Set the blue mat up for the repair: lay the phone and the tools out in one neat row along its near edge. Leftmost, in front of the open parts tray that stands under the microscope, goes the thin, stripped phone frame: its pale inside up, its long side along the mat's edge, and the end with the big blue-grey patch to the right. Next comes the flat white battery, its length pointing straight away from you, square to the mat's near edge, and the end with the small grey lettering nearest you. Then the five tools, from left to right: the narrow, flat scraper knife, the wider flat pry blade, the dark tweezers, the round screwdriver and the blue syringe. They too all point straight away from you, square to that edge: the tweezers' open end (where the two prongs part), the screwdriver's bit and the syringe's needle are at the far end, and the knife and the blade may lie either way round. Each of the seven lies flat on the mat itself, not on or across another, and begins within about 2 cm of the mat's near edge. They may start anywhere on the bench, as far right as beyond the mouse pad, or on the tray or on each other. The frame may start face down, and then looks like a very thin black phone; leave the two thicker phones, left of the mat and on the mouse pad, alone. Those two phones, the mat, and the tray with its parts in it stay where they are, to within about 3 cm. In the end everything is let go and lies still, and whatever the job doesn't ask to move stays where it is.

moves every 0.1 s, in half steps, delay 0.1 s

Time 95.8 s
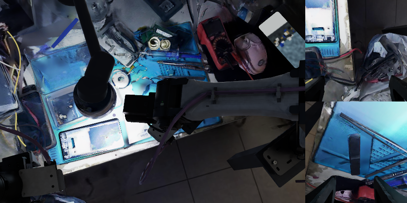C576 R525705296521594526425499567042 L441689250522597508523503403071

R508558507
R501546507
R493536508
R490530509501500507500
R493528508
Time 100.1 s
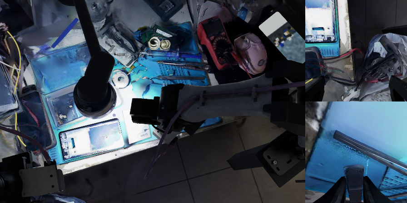C576 R528718297523594525425501566019 L441689250522597508523503403071

R496452499
R496458499
R494460498
R494460500
R492464499
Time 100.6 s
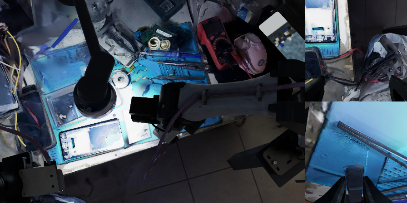C576 R527714297523594525425500566019 L441689250522597508523503403071

R496476499
R501492498
R503502497
hold
hold
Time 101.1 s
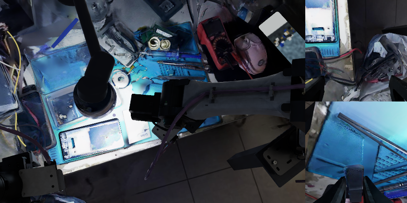C576 R527711297521594526425499566019 L441689250522597508523503403071

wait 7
R482498486503496510500
R463492470506492522500
R444490462508490533500
R432488460510488541500
R447486481506458522500
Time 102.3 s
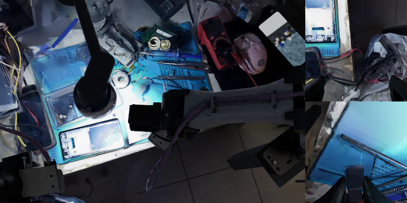C576 R521711291510596528422490562019 L441689250522597508523503403071

R465490497502428501500
R481492505501402481500
R491494505502386473500
R494494504502378468500
R496494505501374466500
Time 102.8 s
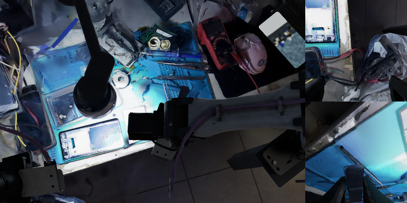C576 R518711290503596529402498517019 L441689250522597508523503403071

R475494498506404485500
R457496494511434504500
R453498494511460515500
R465508497509476515500
R476514501507486509500
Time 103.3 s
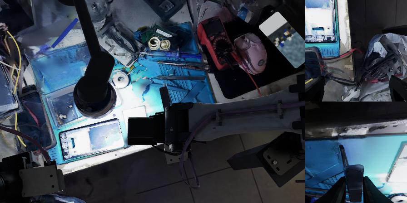C576 R513712289494595530403501478019 L441689250522597508523503403071

R485514505506490507500
R490518503505492504500
R495522502504494501500
R497524503504494500500
R499524504504494500500
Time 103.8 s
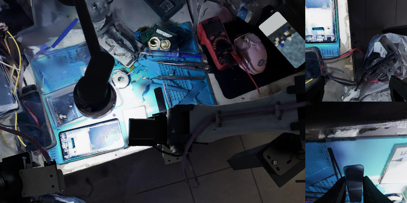C576 R512714289490595531403498476019 L441689250522597508523503403071

R501526503505494498500
R501528503505494498500
R499526502505494498500
R501522503503494497500
R501516503503494497500
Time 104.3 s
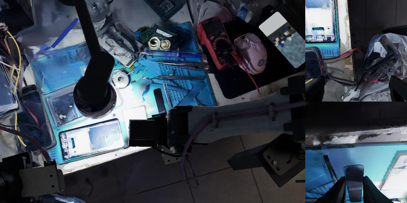C576 R512717289490595531403498476019 L441689250522597508523503403071

R501512503503496497500
R501512503503496497500
R503512503503496497500
R504510501503496497500
R502506501
